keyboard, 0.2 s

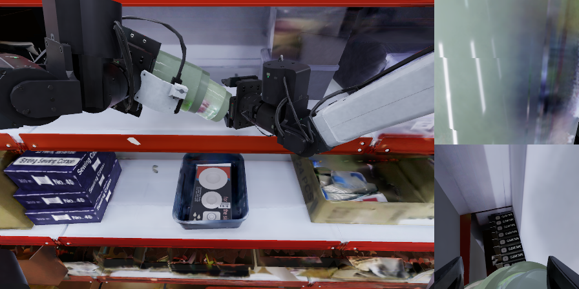R 22 238 478, -52 13 84, -5 98 -18, 64. L -149 159 423, 3 24 97, -40 89 -21, 93. Camera 332, 0 64 77, 100 0 0

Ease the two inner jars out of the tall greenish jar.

R> d1 j2 L> d4 f4 w1 x40
